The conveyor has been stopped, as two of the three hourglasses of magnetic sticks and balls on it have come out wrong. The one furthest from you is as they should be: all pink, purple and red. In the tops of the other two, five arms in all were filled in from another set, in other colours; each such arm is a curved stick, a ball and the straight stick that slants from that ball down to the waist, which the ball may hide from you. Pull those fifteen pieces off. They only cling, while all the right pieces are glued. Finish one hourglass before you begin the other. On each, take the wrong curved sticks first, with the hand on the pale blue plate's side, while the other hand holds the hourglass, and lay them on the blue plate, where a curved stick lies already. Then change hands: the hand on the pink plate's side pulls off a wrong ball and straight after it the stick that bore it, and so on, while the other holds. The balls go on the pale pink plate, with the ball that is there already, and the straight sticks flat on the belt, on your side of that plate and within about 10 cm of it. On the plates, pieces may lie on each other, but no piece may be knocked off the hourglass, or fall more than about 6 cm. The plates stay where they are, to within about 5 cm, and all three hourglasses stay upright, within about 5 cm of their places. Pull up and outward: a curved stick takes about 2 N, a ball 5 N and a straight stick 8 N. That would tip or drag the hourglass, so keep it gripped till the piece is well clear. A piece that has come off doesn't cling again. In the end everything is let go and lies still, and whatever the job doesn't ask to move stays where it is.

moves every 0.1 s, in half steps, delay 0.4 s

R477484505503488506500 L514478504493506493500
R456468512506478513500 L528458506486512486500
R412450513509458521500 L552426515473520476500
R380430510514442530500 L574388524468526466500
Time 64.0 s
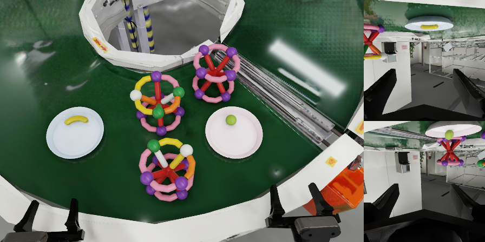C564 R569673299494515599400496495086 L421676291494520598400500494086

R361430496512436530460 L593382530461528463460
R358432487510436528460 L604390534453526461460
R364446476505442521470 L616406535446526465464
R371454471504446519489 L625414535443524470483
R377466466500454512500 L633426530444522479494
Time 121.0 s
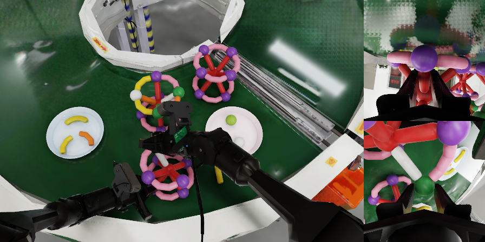C564 R481677327440574531420445476033 L486700308578543545446510583017

R501430504505504507490 L497508496
R501438506505504509490 L497512496
R506466499 L496506497
R509490495
R510494497
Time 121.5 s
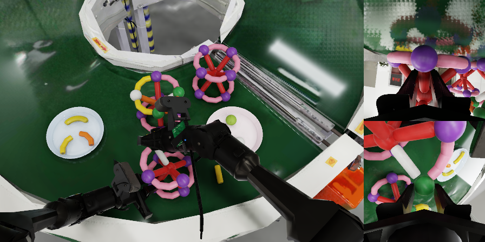C564 R480672328441575529419446476033 L487699308579541546446509584017

R510494497
R510494497
R508494499
R506498501
hold
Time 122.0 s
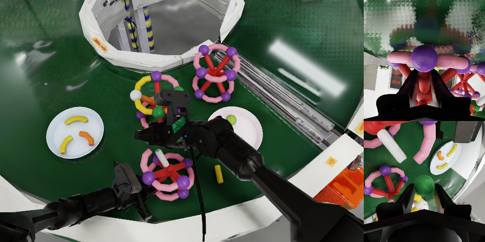C564 R480667328439573531421444476033 L487700308578543545447509584017

hold
hold
hold
R522508515501498490490
R542514530505496480490
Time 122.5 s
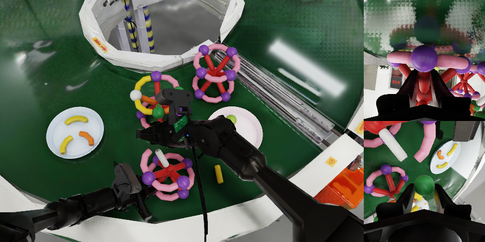C564 R481666328439573531421444477033 L487700308578543545447509584017

R579536547504494466490
R602558556503492458490
R622584552498492451490
R633598546493490449490
R639606530486490450490
R645614517482490449490
R639614504480490455490
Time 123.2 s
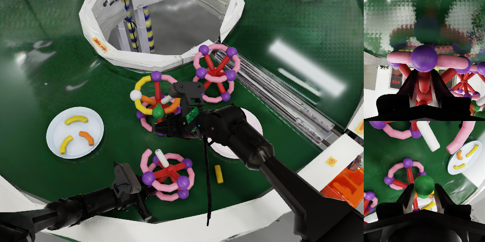C564 R494671335452582532413458474033 L487700308578543545447509584017

R631610497477492461490
R606602494480494471490
R582596491483496478490
R550586484486496484490
R528578486489496491490
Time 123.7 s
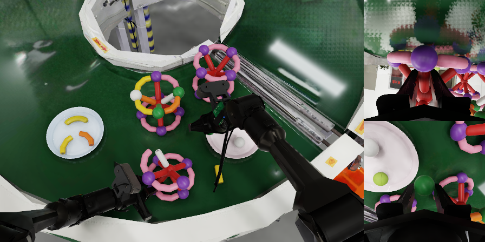C564 R522688342477594525405484472033 L487700308578543545447509584017

R514562486491496493490
R508552487493496495490
R506532487493496495514
R506518487494496497510
R499484494500498500507
